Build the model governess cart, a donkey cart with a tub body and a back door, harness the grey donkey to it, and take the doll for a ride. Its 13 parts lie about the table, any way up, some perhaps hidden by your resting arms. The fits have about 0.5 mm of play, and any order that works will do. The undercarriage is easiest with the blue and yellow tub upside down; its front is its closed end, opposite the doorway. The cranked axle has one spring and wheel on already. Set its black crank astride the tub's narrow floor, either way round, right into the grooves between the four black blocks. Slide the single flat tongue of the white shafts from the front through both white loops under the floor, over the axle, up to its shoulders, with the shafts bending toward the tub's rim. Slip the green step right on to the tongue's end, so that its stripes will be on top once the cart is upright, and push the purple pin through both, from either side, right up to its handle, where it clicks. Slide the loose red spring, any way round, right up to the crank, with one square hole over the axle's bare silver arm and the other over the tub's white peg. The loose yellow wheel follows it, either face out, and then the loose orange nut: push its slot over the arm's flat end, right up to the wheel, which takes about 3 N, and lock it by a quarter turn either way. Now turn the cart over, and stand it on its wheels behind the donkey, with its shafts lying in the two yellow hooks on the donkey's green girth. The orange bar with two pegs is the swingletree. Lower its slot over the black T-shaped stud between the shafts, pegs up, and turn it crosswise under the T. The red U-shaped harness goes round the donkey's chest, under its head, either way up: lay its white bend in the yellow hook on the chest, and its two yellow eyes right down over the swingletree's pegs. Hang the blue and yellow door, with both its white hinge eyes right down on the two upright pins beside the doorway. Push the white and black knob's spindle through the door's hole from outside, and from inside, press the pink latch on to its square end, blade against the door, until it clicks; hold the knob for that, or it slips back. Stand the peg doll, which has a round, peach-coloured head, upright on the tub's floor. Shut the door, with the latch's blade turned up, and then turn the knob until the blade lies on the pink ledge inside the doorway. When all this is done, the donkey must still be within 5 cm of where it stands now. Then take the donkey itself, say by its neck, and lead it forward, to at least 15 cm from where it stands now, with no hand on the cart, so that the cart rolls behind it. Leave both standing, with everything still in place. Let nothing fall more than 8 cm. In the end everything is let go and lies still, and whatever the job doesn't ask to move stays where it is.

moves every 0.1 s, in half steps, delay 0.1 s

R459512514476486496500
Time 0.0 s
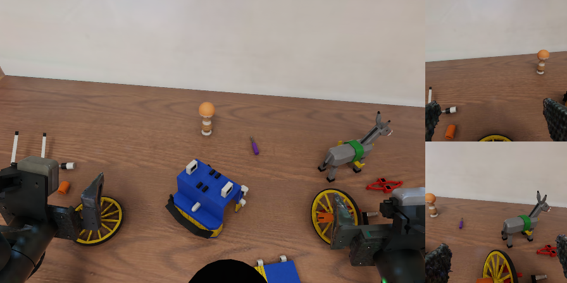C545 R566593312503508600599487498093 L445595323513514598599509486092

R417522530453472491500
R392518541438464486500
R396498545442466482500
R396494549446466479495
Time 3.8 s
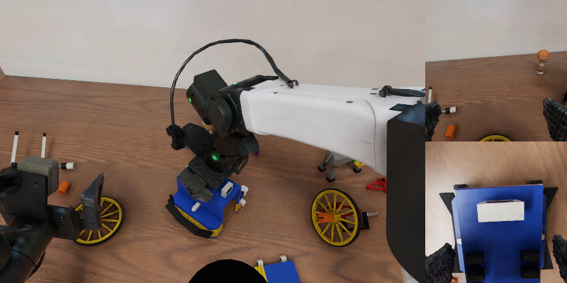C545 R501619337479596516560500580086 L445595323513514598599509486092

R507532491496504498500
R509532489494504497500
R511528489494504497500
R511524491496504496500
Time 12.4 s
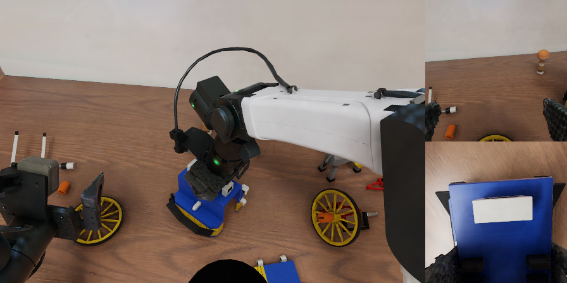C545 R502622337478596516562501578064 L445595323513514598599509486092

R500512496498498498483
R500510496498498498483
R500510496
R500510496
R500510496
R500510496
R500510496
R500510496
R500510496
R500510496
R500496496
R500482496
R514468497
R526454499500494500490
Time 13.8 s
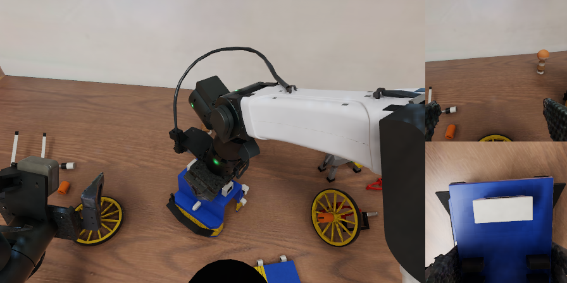C545 R502622337479596516562501578065 L445595323513514598599509486092

R552460501504490502490
R572466501506486503490
R584470500507486505490
R562470500507488505490
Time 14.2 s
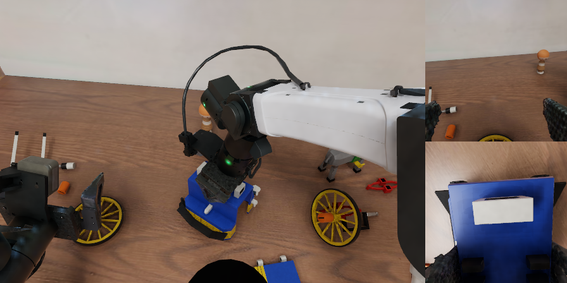C545 R509621335481598512558501581065 L445595323513514598599509486092

R548470499507486507490
R540470498507486507490
R542470498507488507490
R538472500507490507490
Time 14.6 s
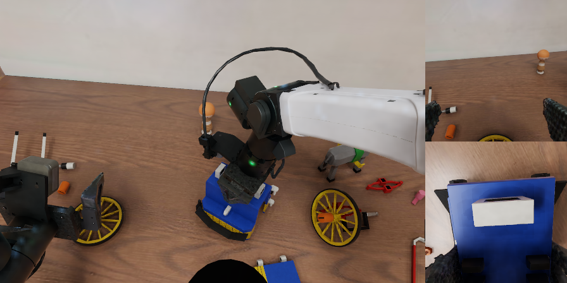C545 R518622335481598511554501584065 L445595323513514598599509486092

R532472499507492507490
R526472499507494507490
R524472500507496507490
R522472500507496507490
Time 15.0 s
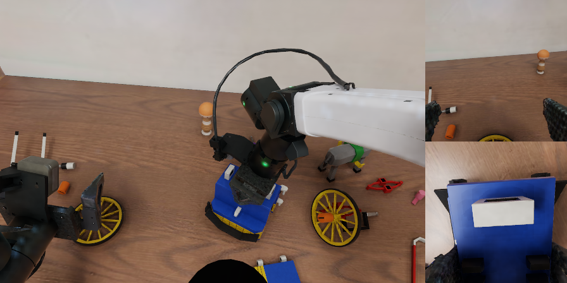C545 R522622335480598510551501586065 L445595323513514598599509486092

R524472500507496507490
R522472500507496507490
R516472500507498507490
R510472501507498507490
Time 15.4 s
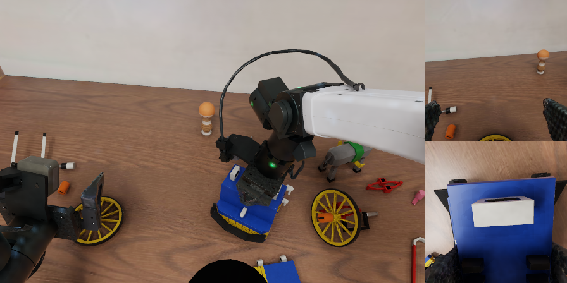C545 R525622334480597510549501587065 L445595323513514598599509486092

R506472501507500507490
R506472501507500507490
R506472501507500507490
R506472501507500507490
R500472504507500507490
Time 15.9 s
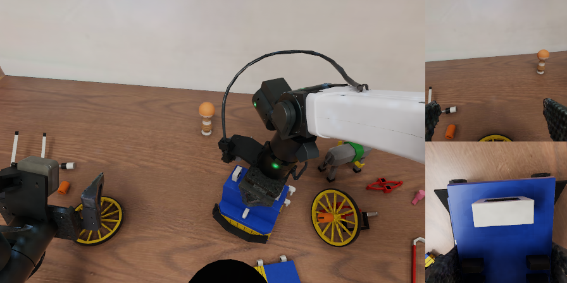C545 R526622334480597510549501587065 L445595323513514598599509486092

R495474507507498507490
R492478505505498508490
R494486505
R496492504
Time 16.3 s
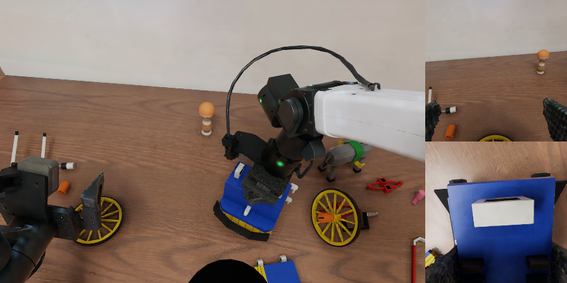C545 R526619334477597512549501587065 L445595323513514598599509486092

R496494504
R498494504
R498496504
R498496504
R498496504
R498496504
R498496504
R498496504
R498496504
R498496504
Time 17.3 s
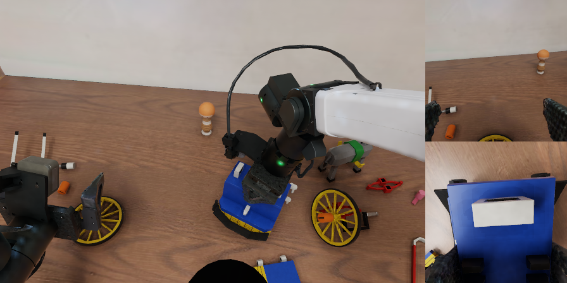C545 R526619334476596512549501587065 L445595323513514598599509486092

hold
hold
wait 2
R500506500498500496490
R500512498497498494490
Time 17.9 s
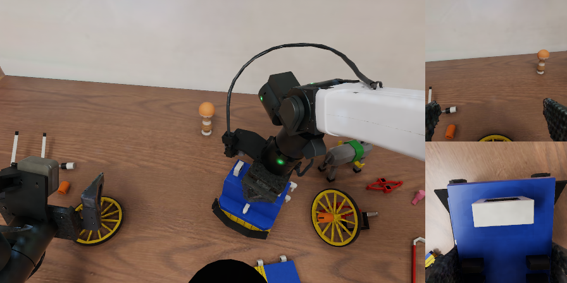C545 R526618334476596512549501587065 L445595323513514598599509486092

R500520498495498492490
R502526496495498490490
R504530498495500490490
R504534496495500492490
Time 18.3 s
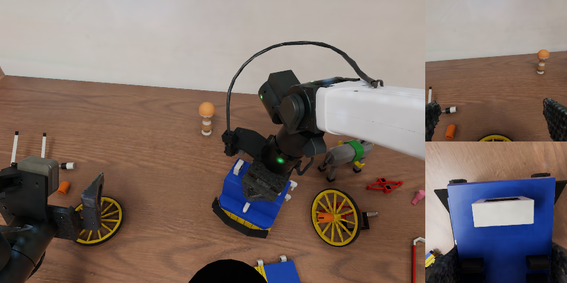C545 R526618335477596513549500587065 L445595323513514598599509486092

R504534496493500493490
R504534496493500493490
R503534494493500493490
R503534494493500493490
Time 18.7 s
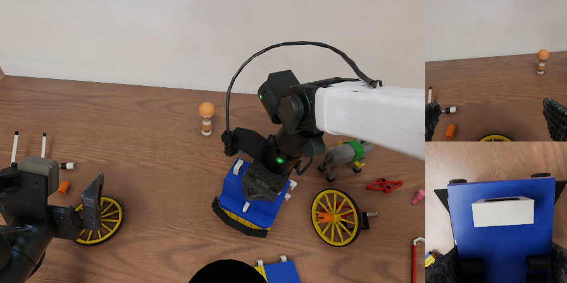C545 R526618335477596513549500587065 L445595323513514598599509486092

R503534494493500493490
R503534494493500493490
R503528494493500493490
R505518493495500494490
R503510494
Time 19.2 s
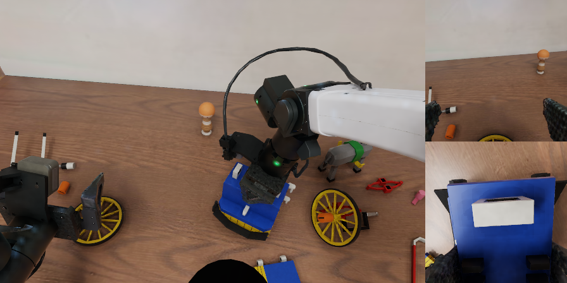C545 R526621335479597511549501587065 L445595323513514598599509486092

R504506496
R501506494
R501506494
R501506494
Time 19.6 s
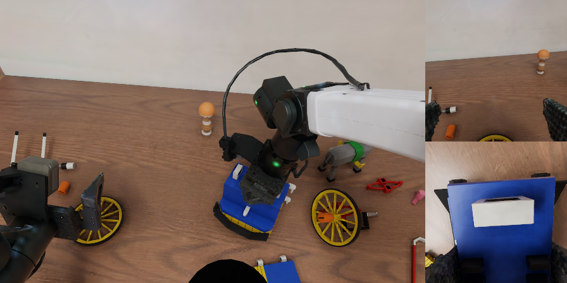C545 R526621335480597511549500587065 L445595323513514598599509486092

R502504496
R502504496
R502504496
R502504496
R502504496
R500504496
R500504496
R502504496498500500520
R502502496498500500520
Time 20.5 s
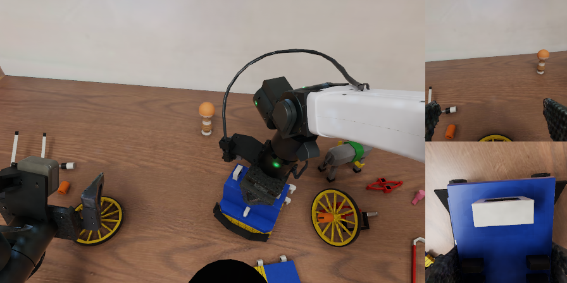C545 R526622335480597511549500587067 L445595323513514598599509486092

R500500498500500500514
R498496504
R498496504
R498496504
R498496504
R498496504
R498496504
R498496502
R502488502
R504480502
R510454499
